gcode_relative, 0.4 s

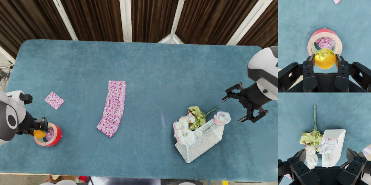R 344 -407 171, -22 31 -93, -83 -56 1, 85. L 255 360 108, -17 -7 -98, 25 -97 3, 43. Camera 154 -39 846, 35 0 -94, 2 -100 1

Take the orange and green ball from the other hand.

T1 G91 G1 X-8.9 Y10.9 Z-34.1
T2 G91 G1 X0.4 Y1.9 Z-25.8 A0.1 B-0.6 C0.0 S2.7
